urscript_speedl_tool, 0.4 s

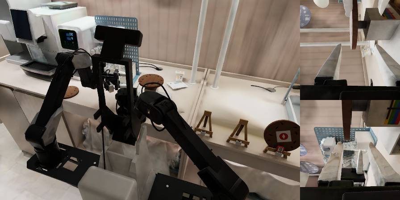R -63 511 797, 26 1 97, 1 100 -1, 42. L -105 496 855, 100 5 -3, -5 100 1, 60. Camera 652, 0 59 81, 100 0 0

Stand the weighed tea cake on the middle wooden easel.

speedl(in_tool([0.003, -0.002, 0.001, -0.02, 0.00, -0.01]), a=5) # right
rq_move(145) # right
speedl(in_tool([0.000, 0.000, 0.000, 0.00, 0.00, 0.00]), a=5) # left
rq_move(99) # left
